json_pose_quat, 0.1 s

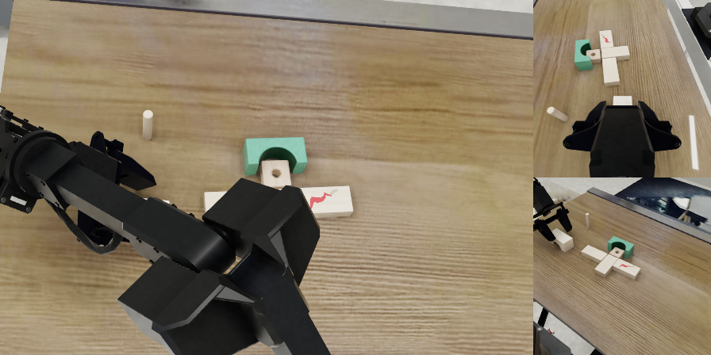R 273 188 41, -6 -71 -70, -100 8 0, 45. Camera 0 185 710, 41 -16 -90, -4 -99 15
{"arm": {"position": [0.273, 0.188, 0.041], "rotation": [0.284, 0.624, -0.679, 0.263], "gripper": 0.045}}

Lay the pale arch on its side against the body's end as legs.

{"arm": {"position": [0.273, 0.186, 0.021], "gripper": 0.046}}
